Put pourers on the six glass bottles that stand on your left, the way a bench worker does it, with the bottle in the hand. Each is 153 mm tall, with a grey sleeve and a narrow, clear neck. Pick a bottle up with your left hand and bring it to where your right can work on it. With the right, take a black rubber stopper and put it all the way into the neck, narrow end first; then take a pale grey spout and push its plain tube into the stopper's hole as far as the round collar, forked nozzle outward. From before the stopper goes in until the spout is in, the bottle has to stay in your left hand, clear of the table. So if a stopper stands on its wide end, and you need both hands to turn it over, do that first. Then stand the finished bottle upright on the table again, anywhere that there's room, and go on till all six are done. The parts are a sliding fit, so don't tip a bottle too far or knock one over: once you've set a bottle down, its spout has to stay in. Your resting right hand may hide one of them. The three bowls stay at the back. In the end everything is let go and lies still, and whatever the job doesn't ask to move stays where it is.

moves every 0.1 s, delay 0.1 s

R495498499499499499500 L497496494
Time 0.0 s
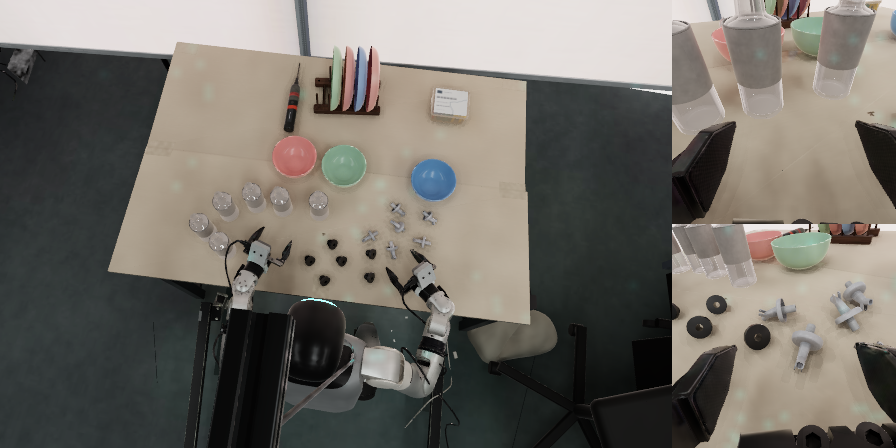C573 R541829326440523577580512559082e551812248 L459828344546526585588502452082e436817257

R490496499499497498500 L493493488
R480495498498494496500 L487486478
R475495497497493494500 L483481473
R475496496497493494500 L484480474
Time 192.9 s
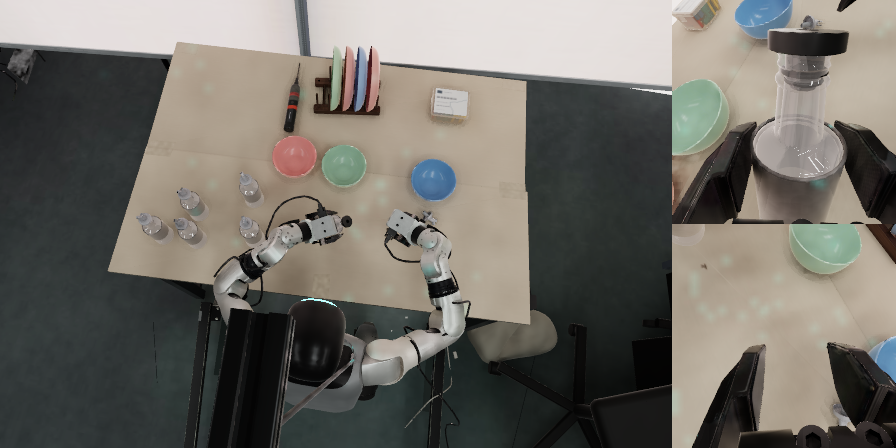C573 R536812348450569553555478581042e563787279 L502812347576557532522524405053e435797302

R531519512503516500500 L499502497485505501490
R529518510502515500500 L500502496486505501490
R530518510502515501500 L500502496485505501490
R531519511502515501500 L501501496485506501490
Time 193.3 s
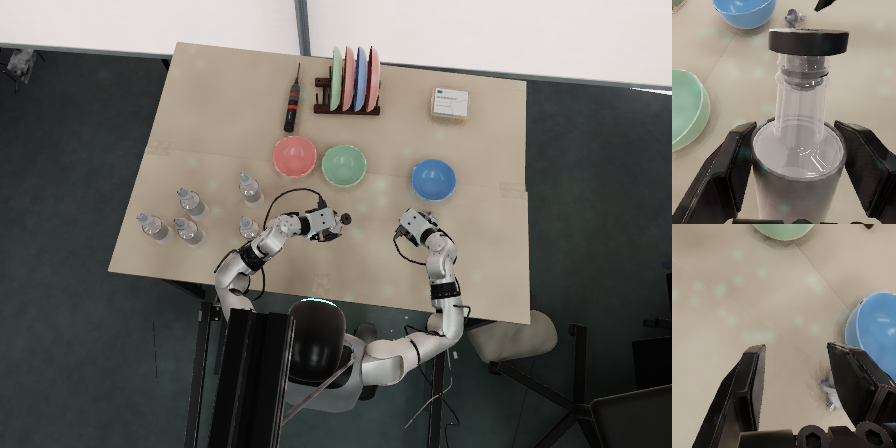C573 R546818352461567563569476569042e563790277 L502813347576562519517509402053e437793305

R530519509502514500500 L501501496486506500490
R527516508502513500500 L501501496488505500490
R522514506502511500500 L501500496490504500490
R518512505501509500500 L502498496491504500490
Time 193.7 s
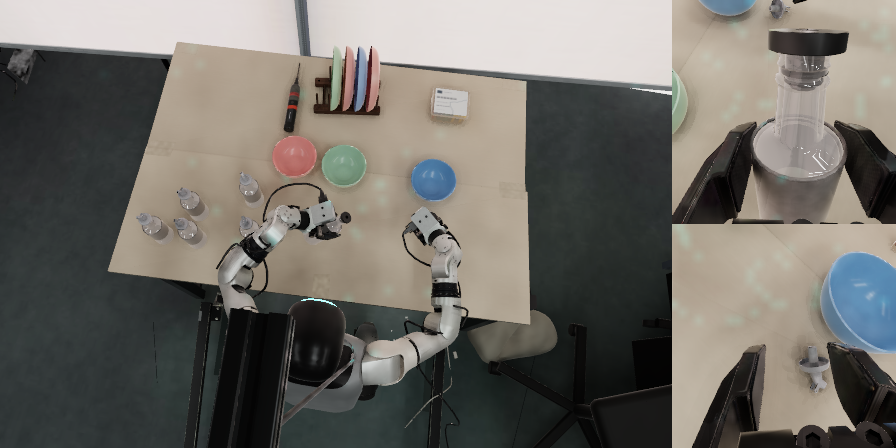C573 R556824355471566570579475556042e561793278 L502814346576565506511495401053e439790308

R515510504501507500500 L502498497492503499490
R513508503500506500500 L502498497494503499490
R509505503501504500500 L502498497495502499490
R507503503501503499500 L502497497496502499490
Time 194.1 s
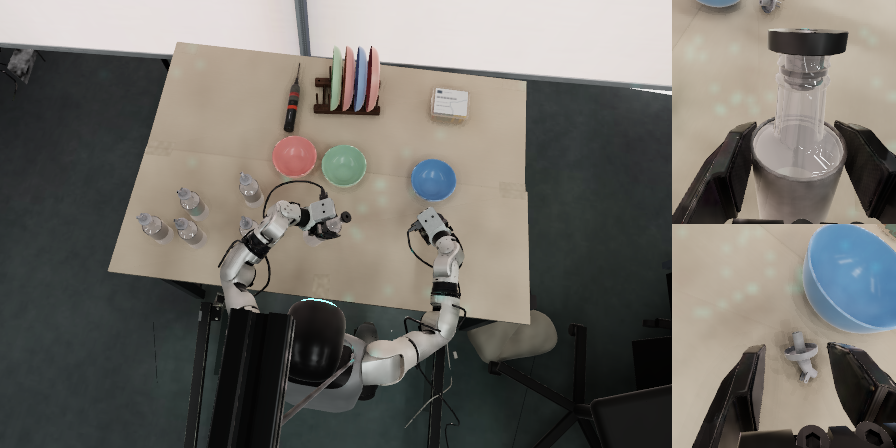C573 R561828356478565572584475548042e560794278 L502814346575566499509488401053e441789309

R506503503501503499500 L503497498496502499490
R506504503501503500500 L503496498496502499490
R506504503501503500500 L502496498496502499490
R505503502 L502497498497502499490
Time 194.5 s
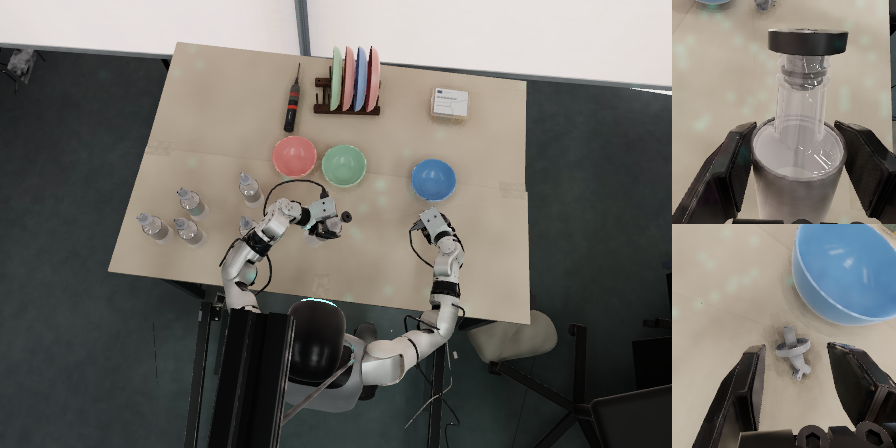C573 R564830357481565574586475545042e559795279 L502814346575566495508484402053e442788310

R503501501 L502497498
L502497499
R499499501 L502496499
R499499501 L502497499
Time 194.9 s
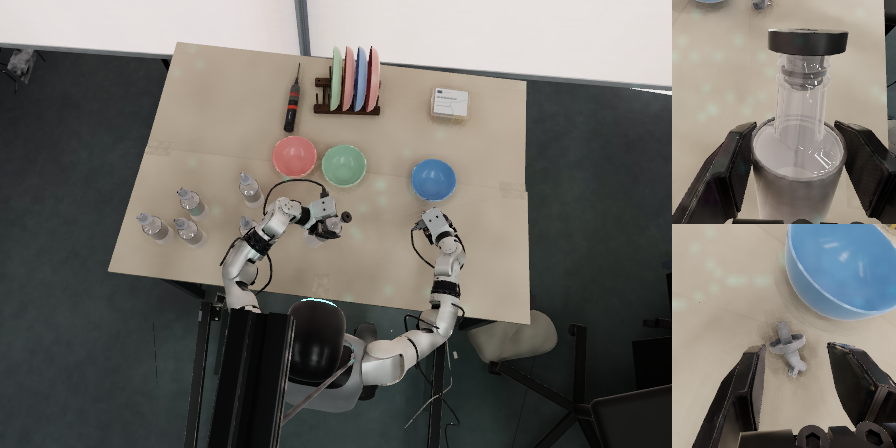C573 R565831357482565574586475543042e559795280 L502814345575566493506483402053e442788310

R499499501 L501498499
hold
hold
hold
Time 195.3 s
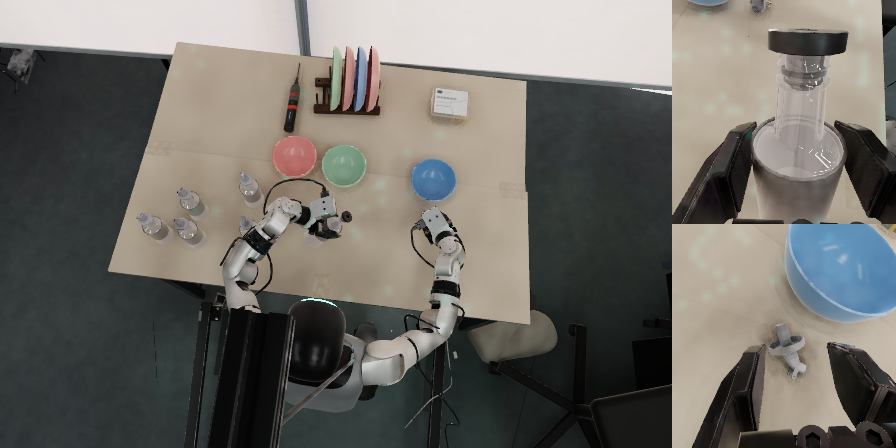C573 R565830357482564574586474543042e559795280 L502814345576565493506482402053e442787310

hold
R499502501501502502500
R499504502502504503500
R499508504503506506500
R499511504504508508500
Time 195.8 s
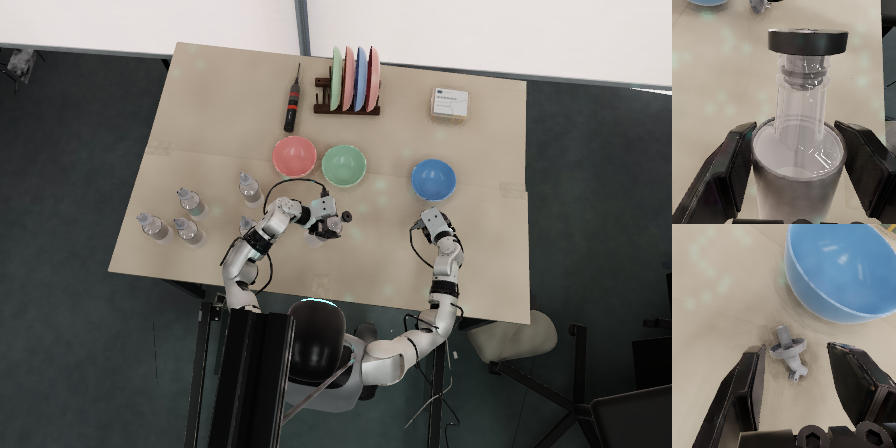C573 R564831358483563576587474541042e558796280 L502813345576565493506482402053e442787310

R500508503503506507500
R501507502502504505500
R501507503502503504500
R498508504502502504500
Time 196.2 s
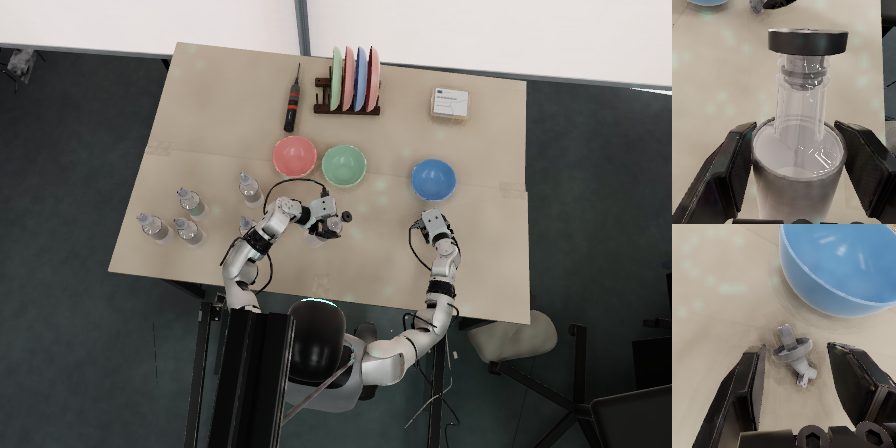C573 R564835359484560578591479535042e556798280 L502813345576565493506482402053e442787310

R499507504502502503500
R500507503
R500506502
R500504502
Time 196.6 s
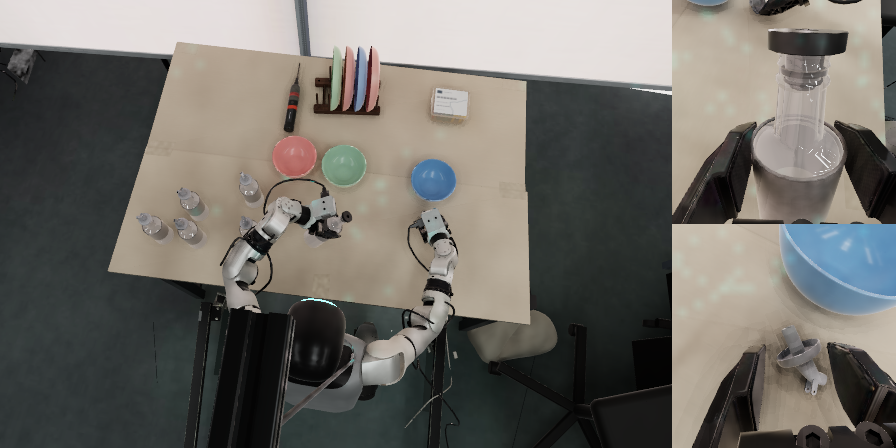C573 R564837361483558580593482532042e554799282 L502813345576565493506482402053e442787310

R500504501
R499503501499499499479
R499503500499499499479
R498502499499499500490
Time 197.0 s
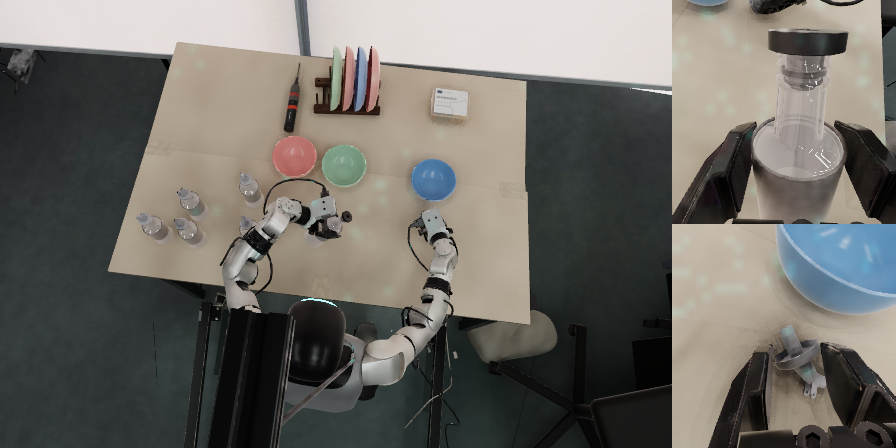C573 R564838361484557580593481532031e554799283 L502813345576565493506482402053e442787310

R498502499500499500492
R498502499499499500492
R499502499499499500492
R499502499
hold
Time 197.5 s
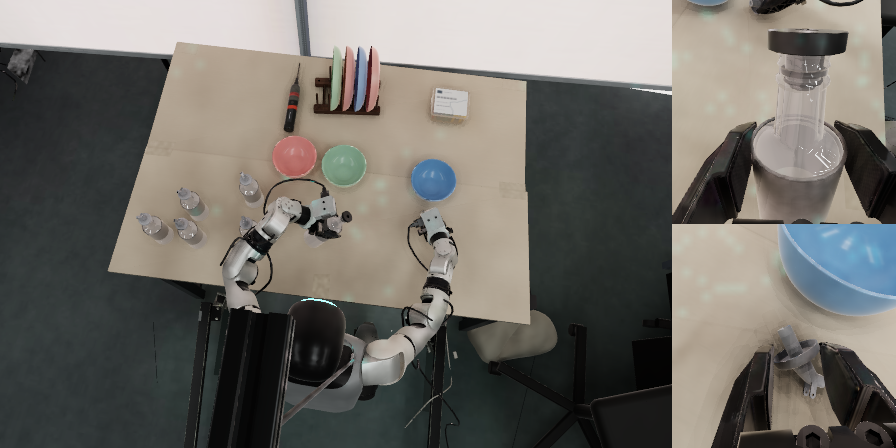C573 R564838361484558580593481533030e554798284 L502813345576565493506482402053e442787310

hold
hold
R500497499
R499492499
R489486496497499501490
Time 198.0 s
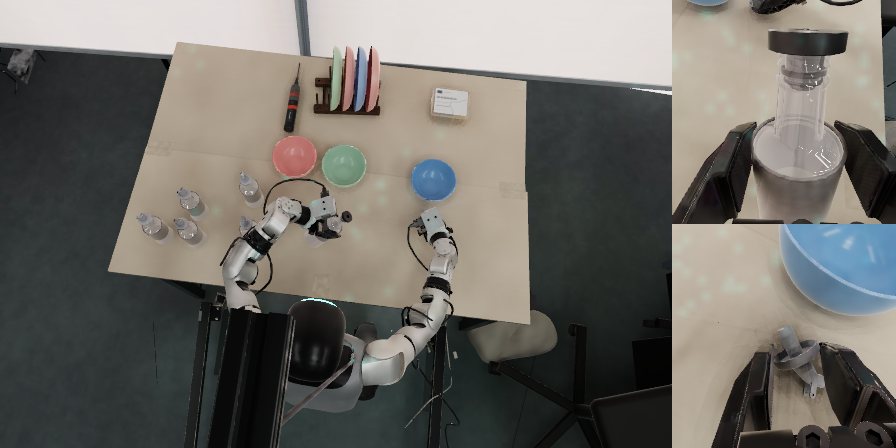C573 R563838361483559579592481533030e554798283 L502813345576565493506482402053e442787310

R481482495494498502490
R468486492491497504490
R462494489489497505490
R462498488488497505490
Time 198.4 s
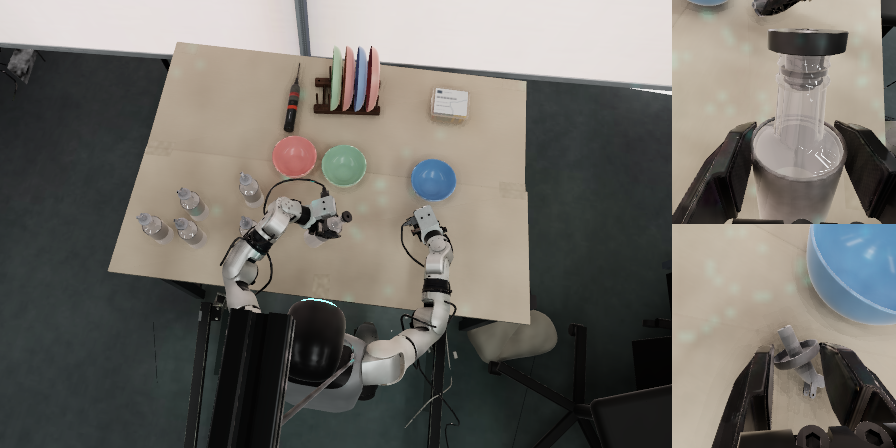C573 R556834359480565573592486538030e556798281 L502813345576565493506482402053e442787310

R464500488488497505490
R467501490489497505490
R471500492492497504490
R477499494494498503490
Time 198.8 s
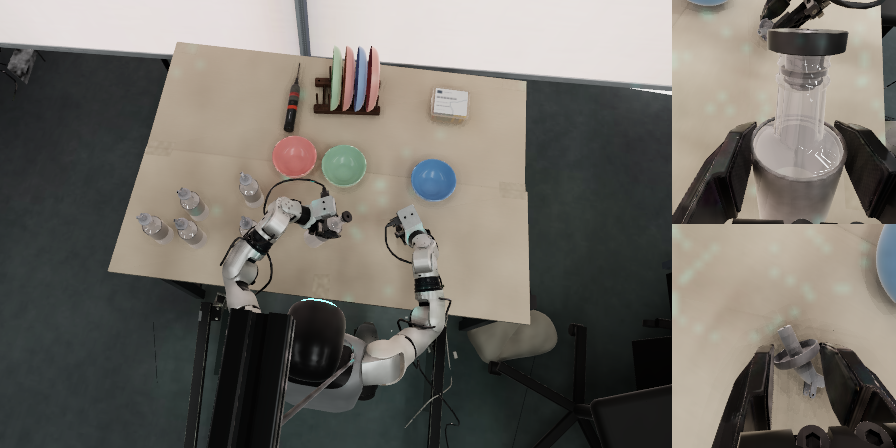C573 R544835354474574562590496542030e555798282 L502813345576565493506482402053e442787310

R483499496496499502490
R487499497497499502490
R488499498497499502490
R489499499498499502490
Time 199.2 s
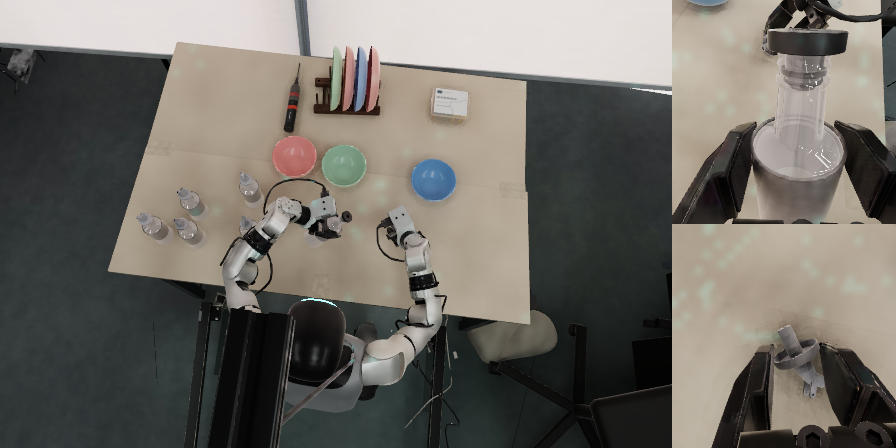C573 R539836352472578556590500544030e553799284 L502813345576565493506482402053e442787310

R489499500498499502490
R491498500
R494500501
R497502501
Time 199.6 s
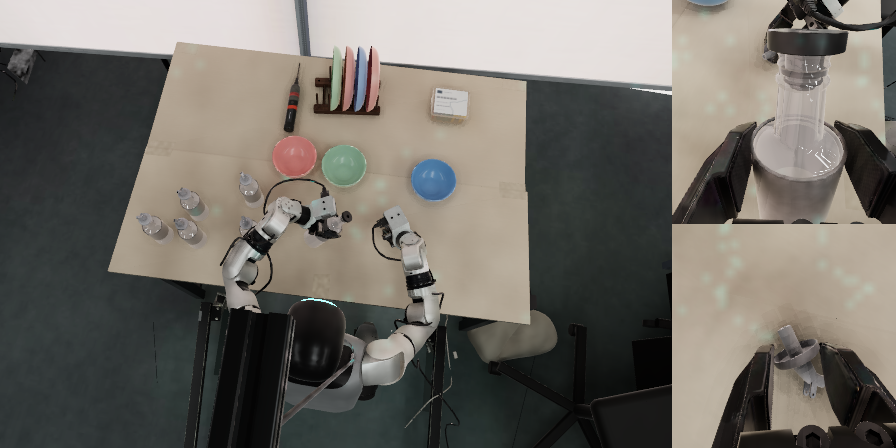C573 R536837351471580553589502545030e552799285 L502813345576565493506482402053e442787310

R498502502
R499501502
hold
R499499502
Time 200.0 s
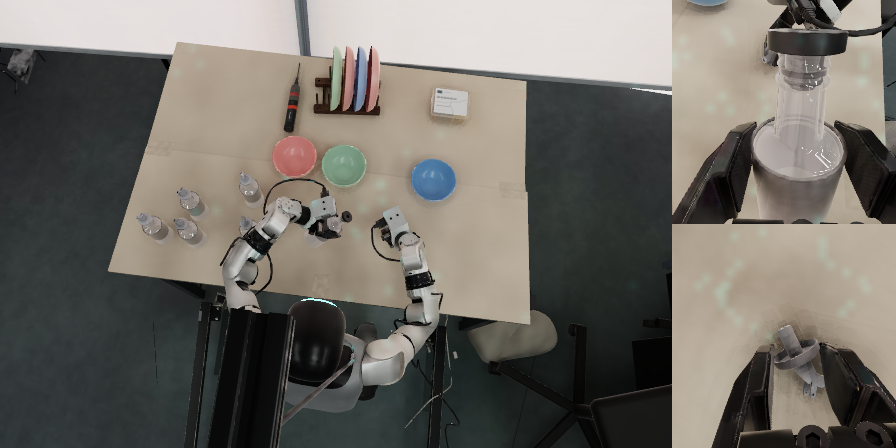C573 R535838351471579553589503545030e552799285 L502813345576565493506482402053e442787310

hold
R499499501
R500499501
R500498501
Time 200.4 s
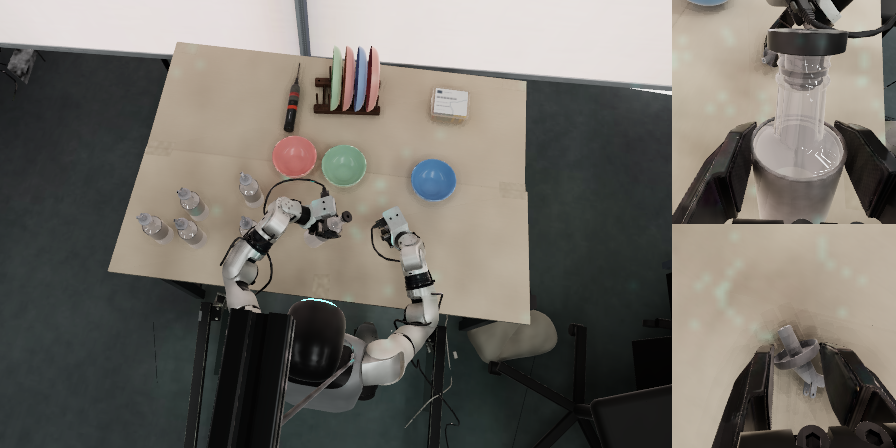C573 R535838351471579553589503545030e552799285 L502813345576565493506482402053e442787310

R500498501
hold
hold
hold
R500499500500500501515
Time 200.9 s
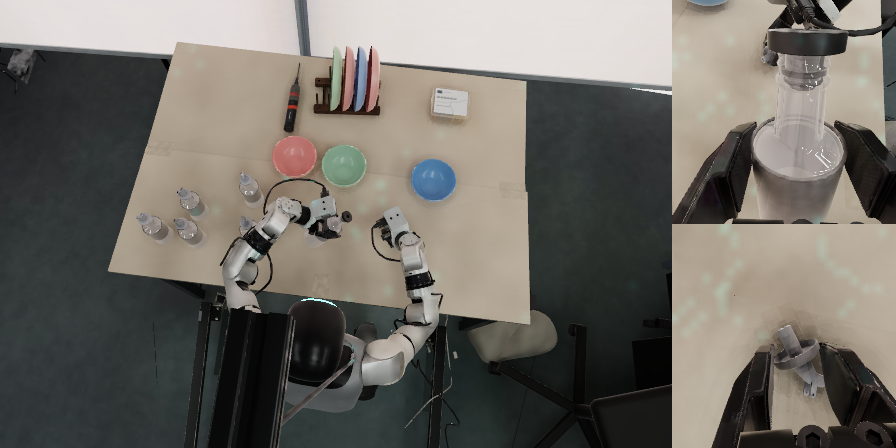C573 R535838352470579554589503545030e552799285 L502813345576565493506482402053e442787310

R500500500500500501515
R500500500500500500510
hold
hold
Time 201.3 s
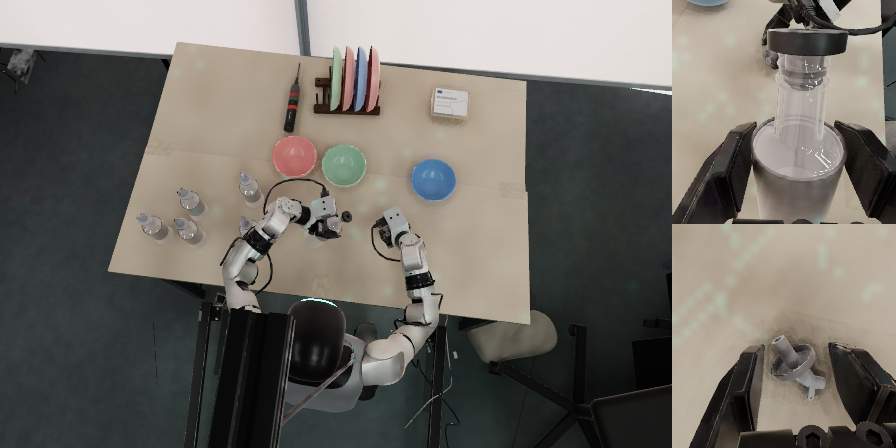C573 R535838352470578554589503545043e552799285 L502813345576565493506482402053e442787310

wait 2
R500497499
R501493499
R500486498502499501500
R500481498504497502500
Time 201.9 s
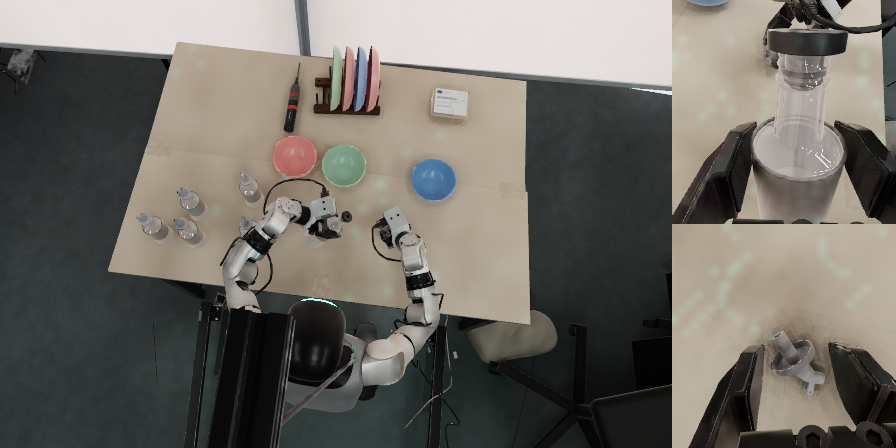C573 R535837351470579554589503545044e553799284 L502813345576565493506482402053e442787310

R497480498509494504500
R495483497511492505500
R492485498515489506500
R492486498518488507500
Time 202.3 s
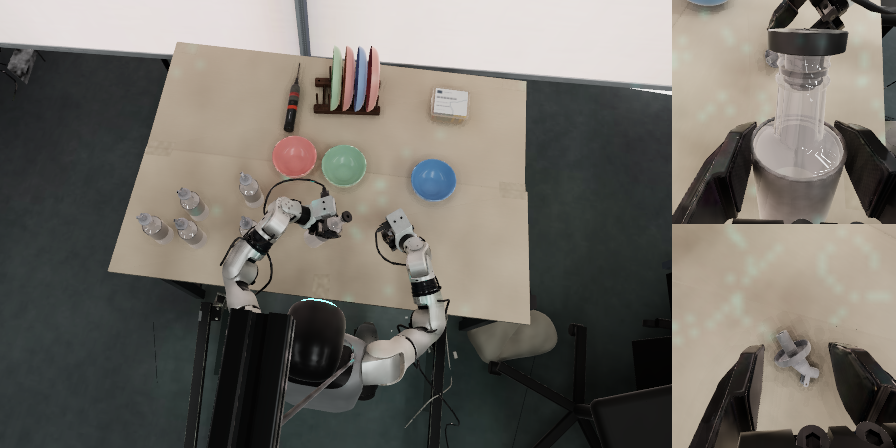C573 R535832349464573558586502551044e556799280 L502813345576565492506482402053e442787310

R495488499519487507500
R497487500520488506500
R502490502520488506500
R506494502519489505500
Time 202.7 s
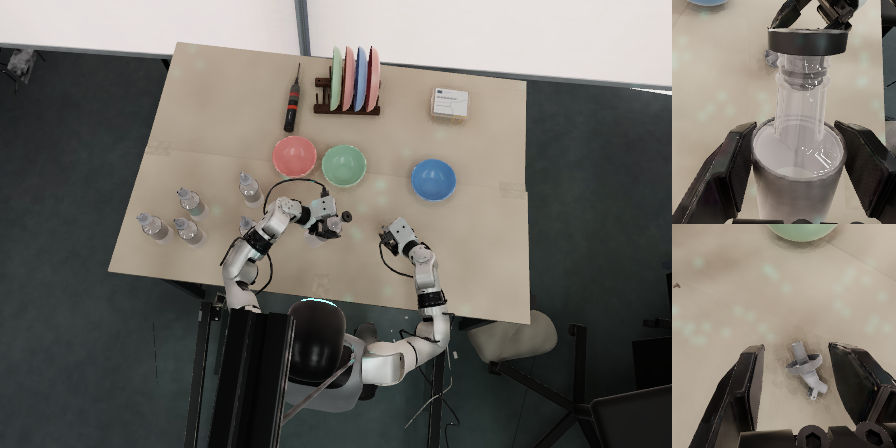C573 R533829348448556564577499563044e558802273 L502813345576565492506482402053e442787310

R508497503516490504500
R507501502513492504500
R507504501511493503500
R506504501509495502500
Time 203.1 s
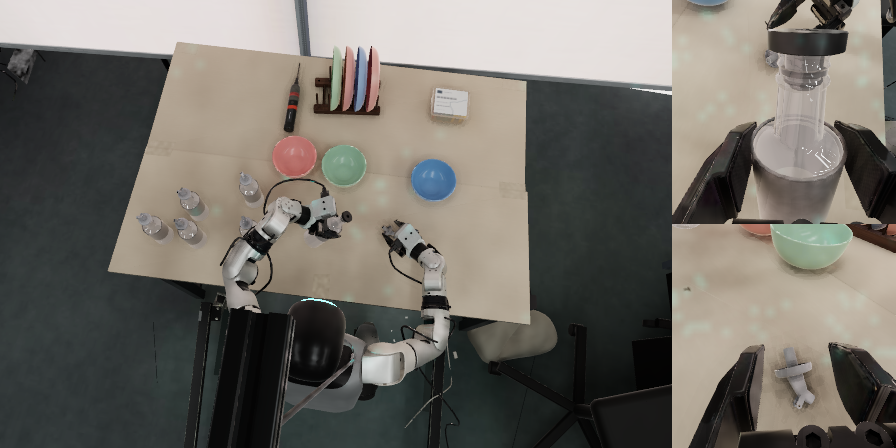C573 R535829348437541566570492571044e557804272 L502813345576565492506482402053e442787310

R505505500508496501500
R503504499504497501500
R501502500
hold
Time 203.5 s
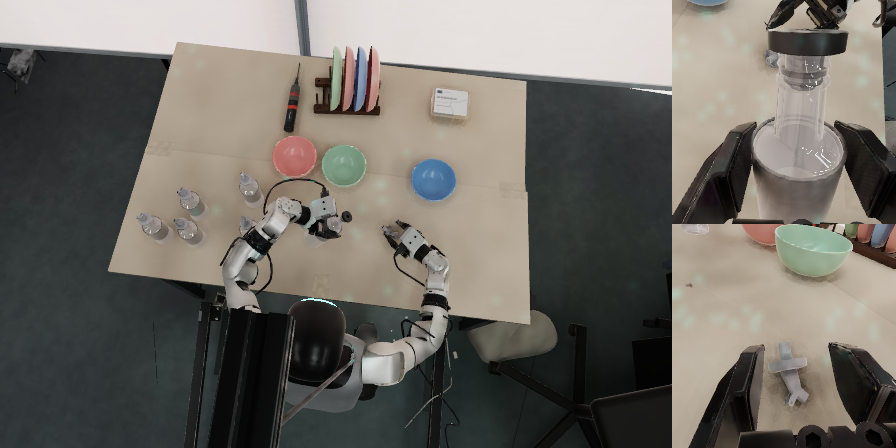C573 R536830348433534566567488574044e555805274 L502813345576565492506482402053e442787310

hold
hold
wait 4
R500502499499499498500
R499504499498499497500
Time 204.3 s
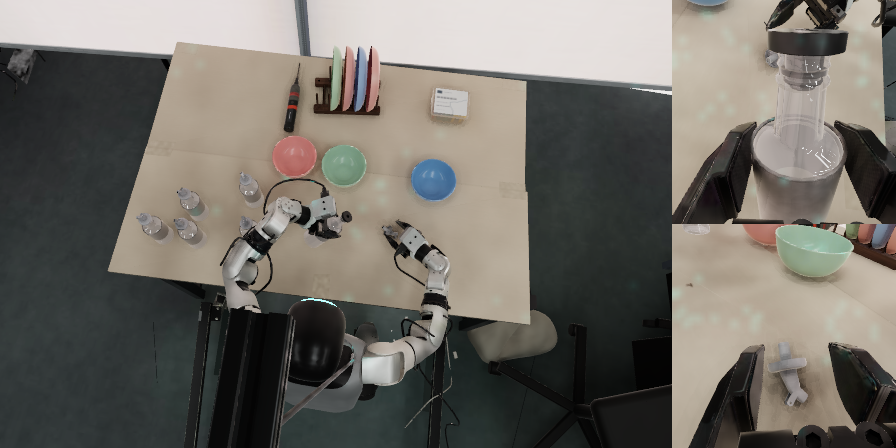C573 R536830348433534566566488574044e555805274 L502813345576565492506482402053e442787310

R498509499496497495500
R497513499494496494500
R499511499495498495500
R499512498495499496500
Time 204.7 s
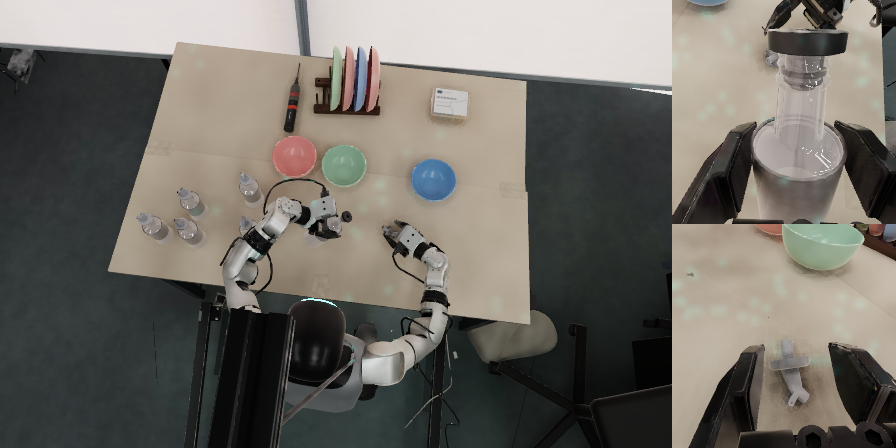C573 R536832349433540562563487577044e555804276 L502813345576565492506482402053e442787310

R498511499496499497500
R498511500497499498500
R497511501
R497510501
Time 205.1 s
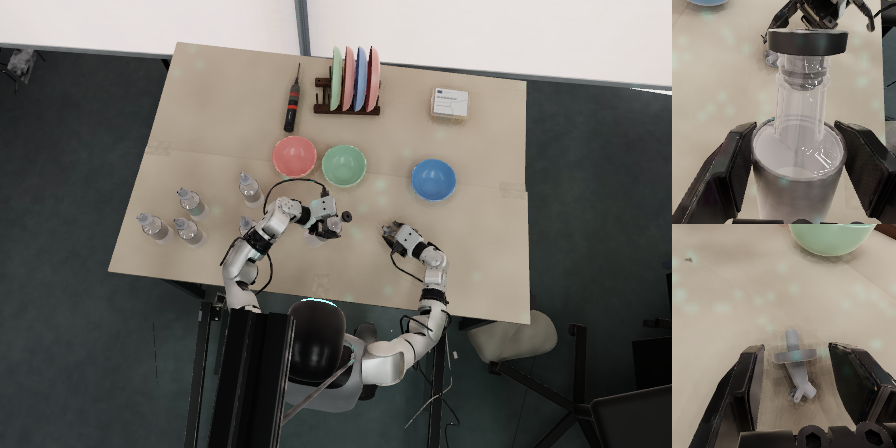C573 R535835349433544560562488578044e554804277 L502813345576565492506482402053e442787310

R498508501
R499506500
R499505500
R499504500500499499478
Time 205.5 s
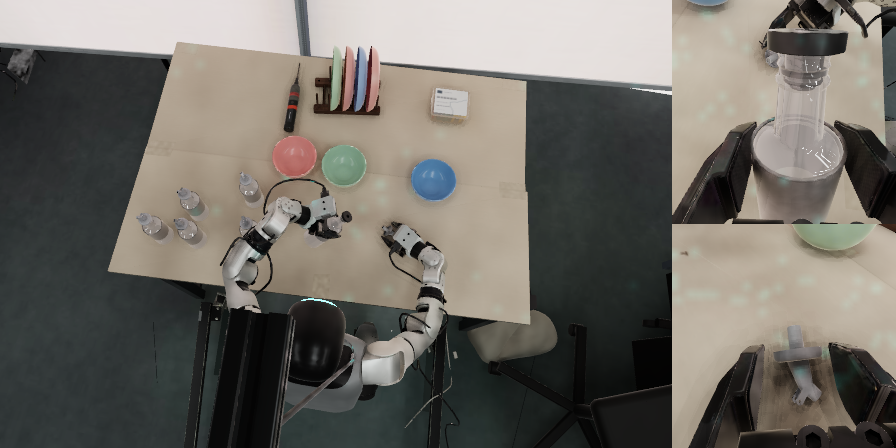C573 R534838349433544560562488578044e552804279 L502813345576565492506482402053e442787310

R499502500500499499478
R499502499499499499488
R499502499499499500490
R499502499499499500491
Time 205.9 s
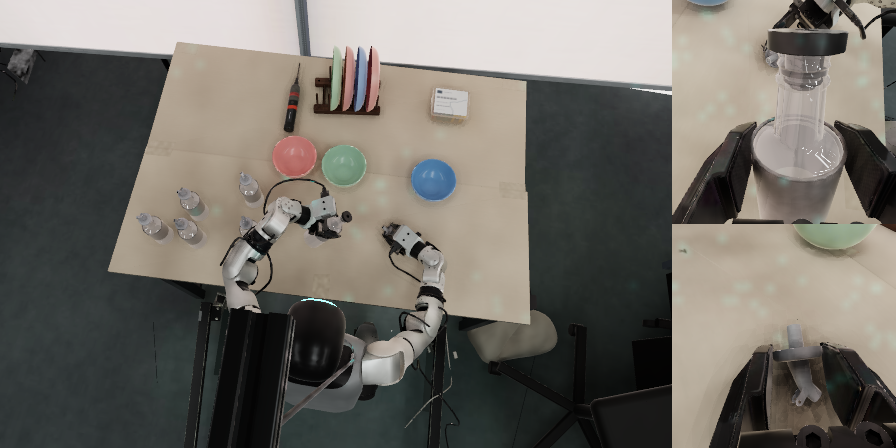C573 R534838349433544560562488578032e552804279 L502813345576565492506482402053e442787310

R500501499500500500491
R499501499
hold
R501502499
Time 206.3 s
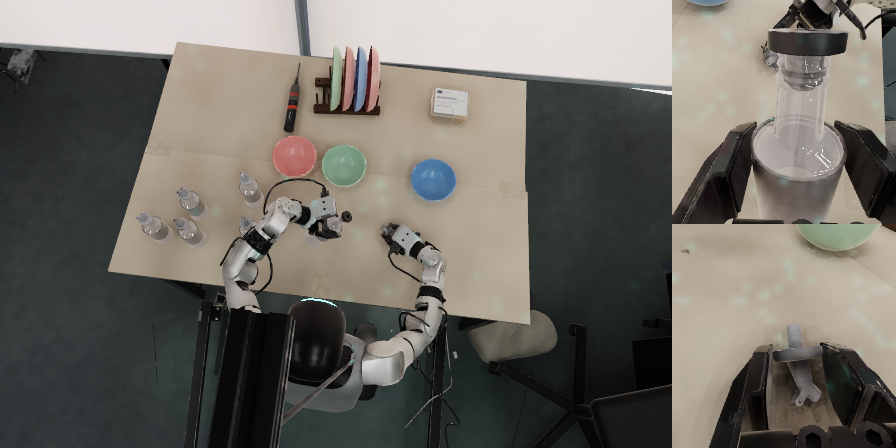C573 R534838349433544559561488578032e552804279 L502813345576565492506482402053e442787310

hold
hold
hold
hold
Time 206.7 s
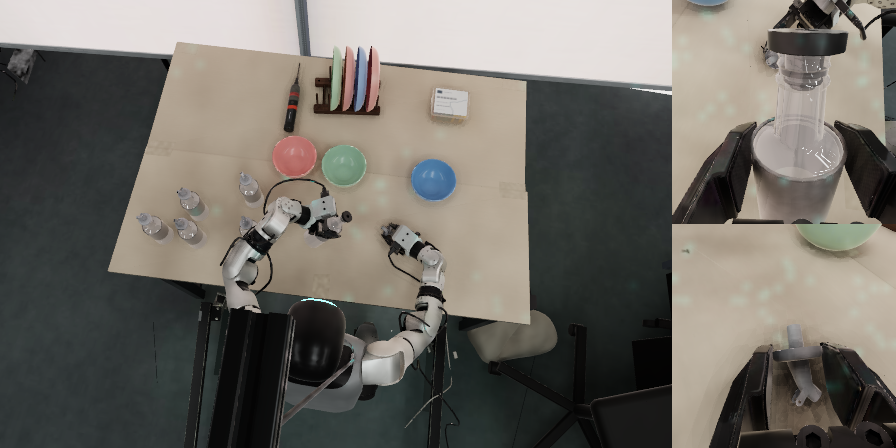C573 R534838349433544559561487578032e552804279 L502813345576565492506482402053e442787310

R501496499
R500491499 L500500499
R498480500502498497490
R495470502505497496490
R491464503510494493490
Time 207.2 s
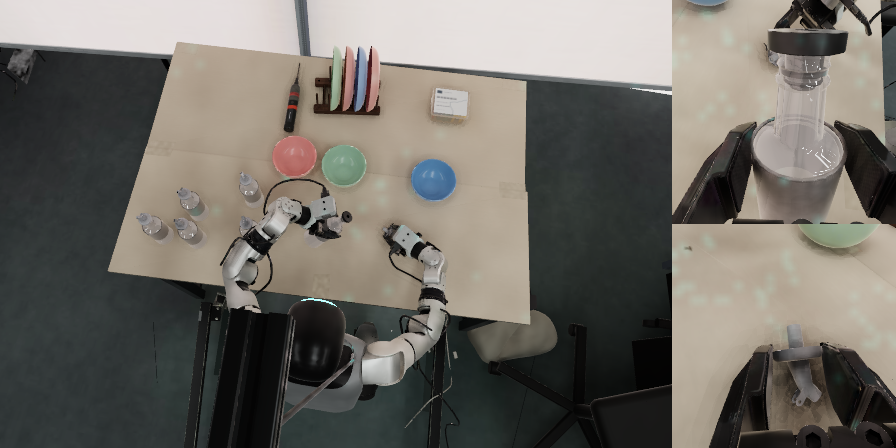C573 R534836348434547559560486579032e554803277 L502813345575565492506482402053e442787310

R488464502512491490490
R487466502515489487490 L500500499
R487468501516489486490
R487469501516489486490
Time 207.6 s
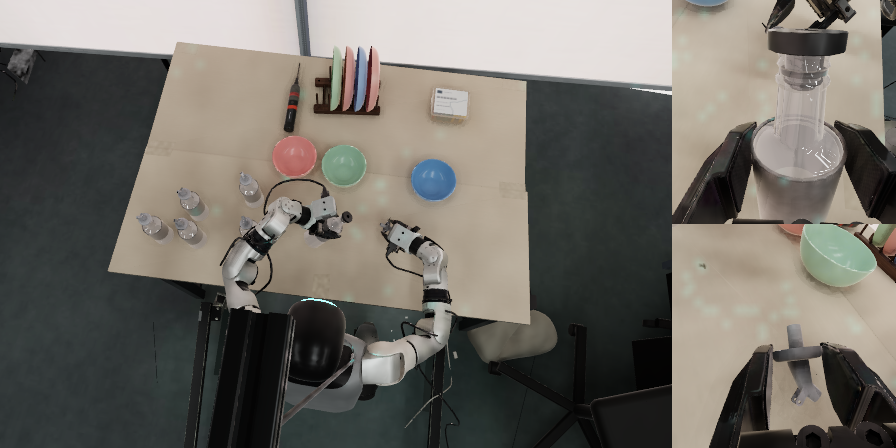C573 R531825348434548558549469581032e558801275 L503813345576565492506482402053e442787310

R487468501517489485490 L500501499
R487470501517488485490
R487472501517488485490 L500500499
R488474501517489485490
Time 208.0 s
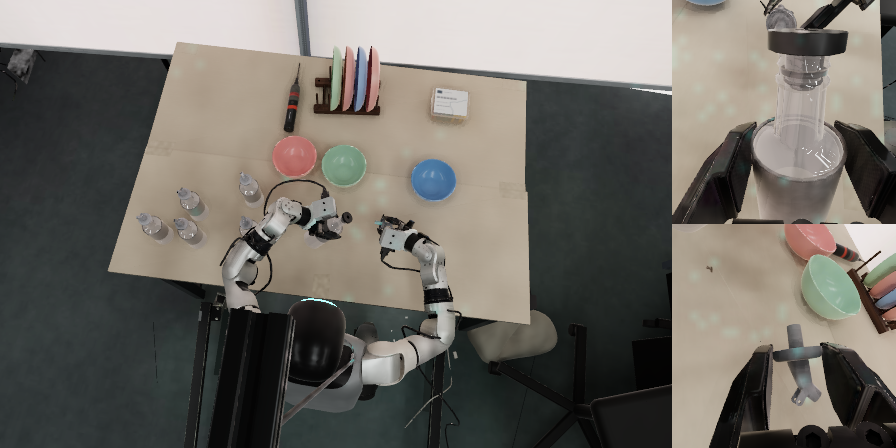C573 R527817348435550558530448580032e560798275 L502814345576565492506482402053e442788310

R488475500517489485490 L500500499
R488475500517489485490
R489476500517489485490
R490477500516489485490 L500500499
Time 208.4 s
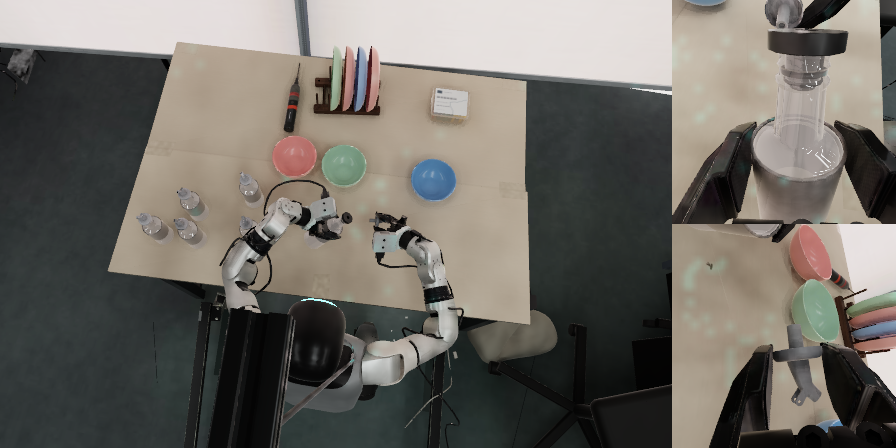C573 R523810348437551558509430571032e561795276 L503813344576565492506482402053e442788310

R491478500516489485490
R491479500516489485490 L500500499499500500490
R492479500517488485490 L500500499
R492479500517488485490
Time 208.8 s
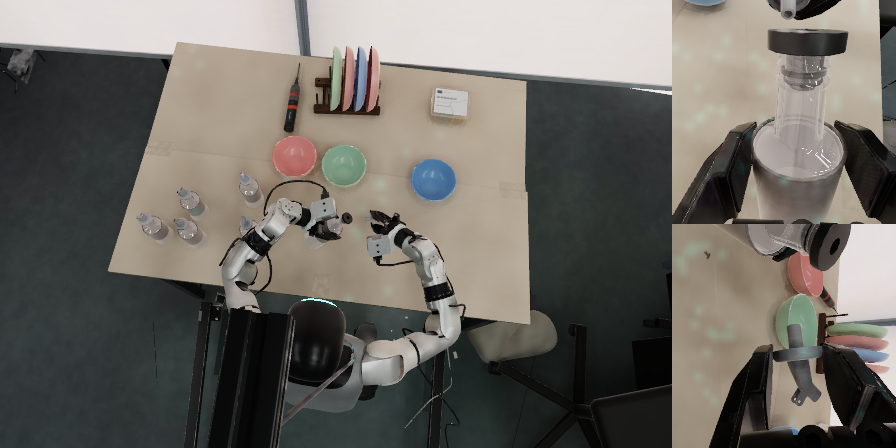C573 R520805347438553558486420558032e562792277 L503813344576565492506482402053e442788310

R493480500516489485490 L500500499
R493481500516490485490
R493481500516489485490 L500500499
R493482499516489485490 L500500498
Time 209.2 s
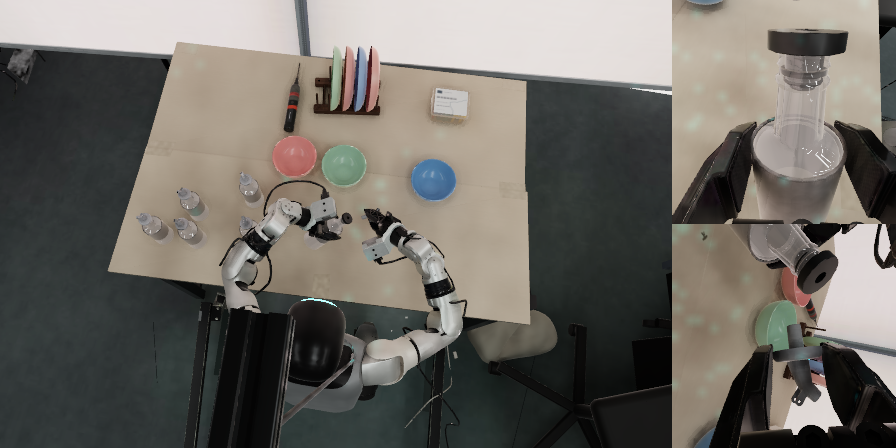C573 R518800347440554560464416540032e562788279 L502813344576565492506481402053e442788310

R492483499516489485490
R492485499516489485490 L500500499500501499490
R491486499516489486490
R491488498516489486490
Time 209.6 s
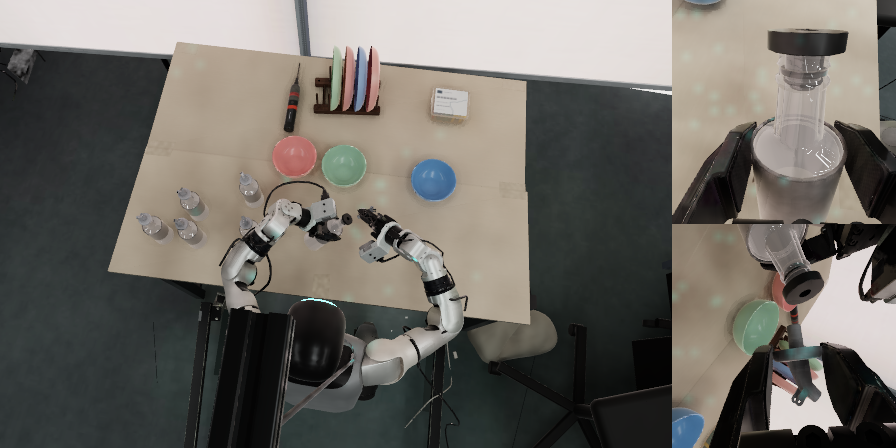C573 R515796346441554561444419518032e562785281 L503813343576565491505481402053e442788310

R491489498515490486490 L499500500
R491492498513492488490
R492495498510494492490
R494496499507496495490 L500500499
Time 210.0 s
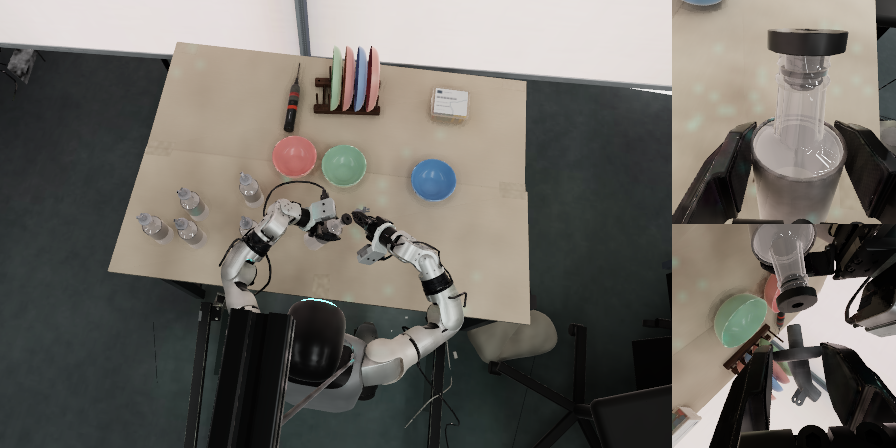C573 R512795345443554562431427500032e562784282 L502813343576564491505481402053e441788309

R494497500504498498490
R494499500
R494499500 L500499499
R496500500 L500499499
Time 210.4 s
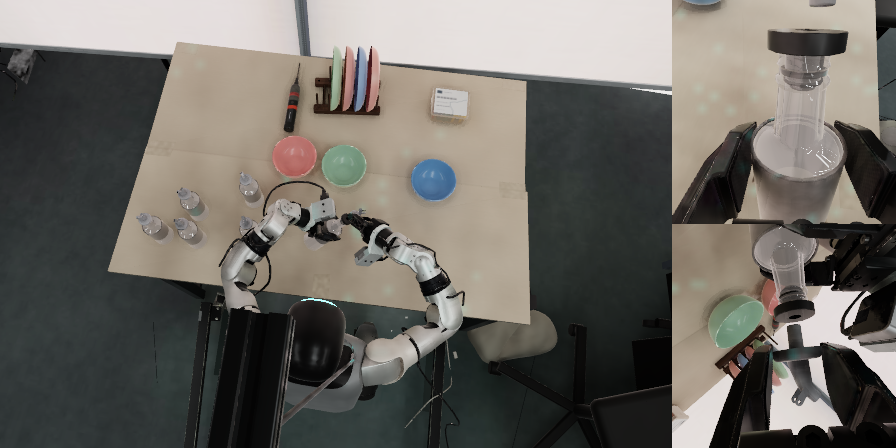C573 R510796345443554562429430495032e562785283 L502813343576564491505481402053e441788309

R497499501 L500500499
R498497501
R499495501
R500495501
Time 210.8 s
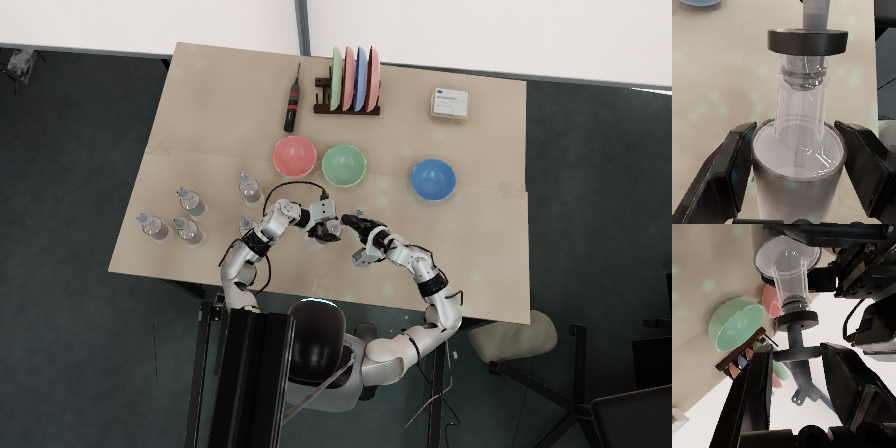C573 R509797344443554562429430495032e561785283 L502813343576564491505481402053e441788309

R500495502
R500495502
R500495502
R501496501
R500497501
